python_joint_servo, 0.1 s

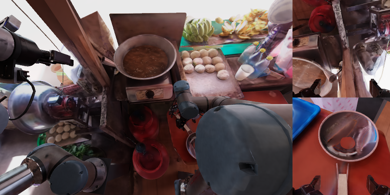R joints 96 -72 129 -122 -105 -29, 317 -210 -35, -38 -30 -87, -63 78 0, 85. L joints 71 -127 112 -103 -82 -16, 373 355 427, 50 -3 -87, 1 100 -3, 88. Camera 85 -12 759, 46 10 -88, 11 -99 -5
right.servo_j([1.668, -1.252, 2.255, -2.129, -1.836, -0.506])
right.gripper.move(0.085)
left.servo_j([1.242, -2.212, 1.949, -1.799, -1.436, -0.285])
left.gripper.move(0.088)

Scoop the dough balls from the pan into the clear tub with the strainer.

right.servo_j([1.679, -1.291, 2.216, -2.050, -1.831, -0.495])
right.gripper.move(0.088)
